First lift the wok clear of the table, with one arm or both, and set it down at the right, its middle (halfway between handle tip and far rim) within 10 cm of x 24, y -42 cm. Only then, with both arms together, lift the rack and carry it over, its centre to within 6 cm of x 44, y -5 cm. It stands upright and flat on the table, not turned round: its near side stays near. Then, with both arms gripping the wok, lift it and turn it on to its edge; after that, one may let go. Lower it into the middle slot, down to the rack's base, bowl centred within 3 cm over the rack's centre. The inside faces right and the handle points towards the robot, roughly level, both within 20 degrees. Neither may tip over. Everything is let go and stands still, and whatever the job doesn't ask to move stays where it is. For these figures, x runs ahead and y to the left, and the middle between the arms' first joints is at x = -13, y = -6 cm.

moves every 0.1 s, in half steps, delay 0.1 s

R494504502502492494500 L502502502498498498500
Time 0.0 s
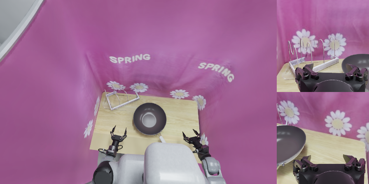C563 R603782308484558580597495523090e612714159 L466781316520527594598502478090e436731164

R488506505501484488500 L504506502496498496500
R478514503501474484493 L508506506494498494493e473506513
R474514505503468480493 L510508505492496492493e467508516
R474518505503468478492 L514506507492496492492
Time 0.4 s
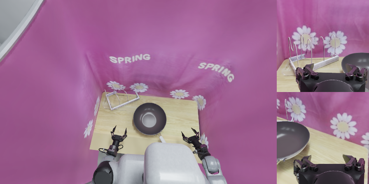C563 R600783309478558578591484538085e617713162 L467783316519531593598498481084e435732165

R472516507503468478495 L514506507492496492495
R470518505503466478494 L512506507494496492494
R470516505503466478495 L512508507492496492495e487514515
R472518505501468478494 L510508507492496492494e481514517
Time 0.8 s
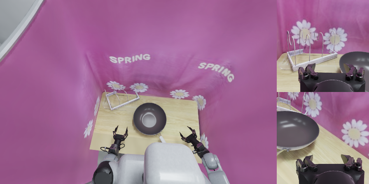C563 R595786311470560574576469556078e626710168 L470786317518536592598491485078e434735167

R472516507503466478500 L514504507494498492500
R470516507503466478494 L514508507492496492494
R472518505503466478500 L512510507492496492495
R470516505503466478494 L512508507492496492494e495520516
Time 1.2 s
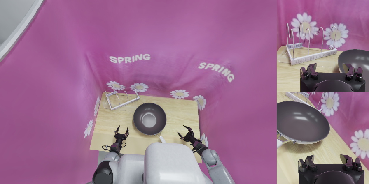C563 R589789313463564568555456571071e635708176 L472788318518541590598485487071e433738169

R474516505503468478500 L512510507492496492500e491520518
R470514505503466478494 L516508509492498492494
R472516505503466478495 L514510509492496492495
R472516507503466478494 L514508509494494492493
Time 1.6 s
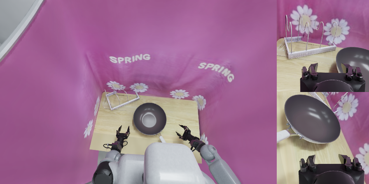C563 R584791314459568561529447579064e642706186 L475791319517546587597479491065e433743172

R472516507503466478500 L514512507492496492495e495522520
R470514507503466478494 L514514507492496492494e485522525
R472512509503466478495 L514514509492498494500
R472512509505466478494 L518516509492498492494
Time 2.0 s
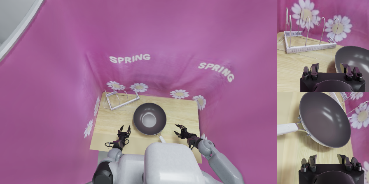C563 R579795315458574552501443582058e649703199 L478794320518551584596474496058e433747176

R475512511505466476500 L517516511492496492495
R472514507503466476500 L516518509490494493500e488526531
R472512509505466478500 L516518509492494492500e476524535
R474512509505466478500 L521518511494498494500
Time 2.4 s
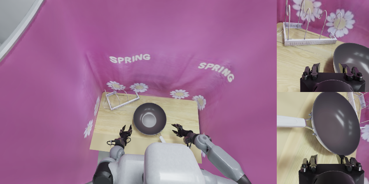C563 R575797317459579545472442576054e654700213 L481797322517555581595468501054e434753181

R476514507503466478500 L521520511492498492500
R474514509505466478500 L521520513492496492500e492526534
R476514509505466476500 L519520513492496494500e480526541
R478516507503466476500 L521522513492498494500
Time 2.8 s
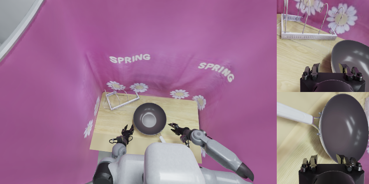C563 R570800319463584539446447565054e656697228 L485802324518560578593464506054e433757186

R480514509503468480500 L519522513494498494500
R486508507503478488500 L512516509496498496500e480514533
R490506504501484490500 L510514507496498498500e466510536
R492508502501484488500 L510510509496500498500
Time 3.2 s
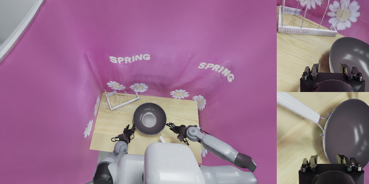C563 R568802320467588534429453553054e656694241 L488806326519563576592461509054e431761192

R492506504503484490500 L510510509
R492506504502486492500 L506508508498498498500e485506523
R496506502500490492500 L506508506e477504525
R496506502502490492500 L508508506498500498500
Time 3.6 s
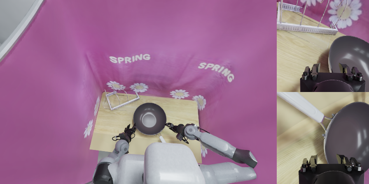C563 R566804320469589532423457547054e655692246 L489807327519563575591460511054e429762196

R494504504502488492500 L508510506
R496504502502490494500 L506508506e485504521
L502504502e483500517
hold
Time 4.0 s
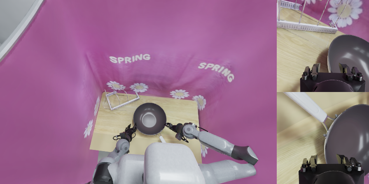C563 R566804321470590532419459541054e655691250 L490808328519564574591460511054e427763199

hold
hold
R492522506 L505514520498498498500
R487544513 L510530536
R485562511496500498478 L512540549500500500479
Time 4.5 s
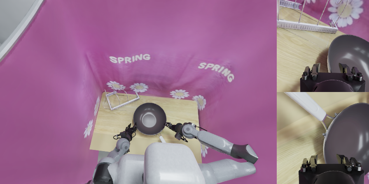C563 R564809323470590532419458542051e653692257 L492812333520564574590459512050e428766204

R481568511496500498478 L515548553500502500479e501526560
R486544507498500498485 L508530534500500500486e490514547
R488532503 L503522524
R488530509 L507522524
